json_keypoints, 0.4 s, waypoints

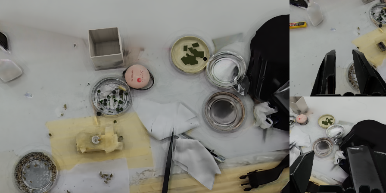R 167 -276 188, 75 33 -57, 39 -92 -3, 82. L 221 256 135, 63 -32 -71, -44 -90 1, 21. Camera 97 14 711, 26 -3 -96, -13 -99 0
{"right": {"points": [76.8, -315.9, 256.8, 146.8, -228.9, 189.7, 186.3, -322.6, 186.3]}, "left": {"points": [144.9, 293.9, 219.7, 211.7, 237.2, 135.1, 230.0, 274.1, 134.8]}}

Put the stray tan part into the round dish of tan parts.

{"left": {"points": [173.7, 239.6, 144.2, 207.6, 187.6, 40.3, 227.8, 211.1, 39.8]}}
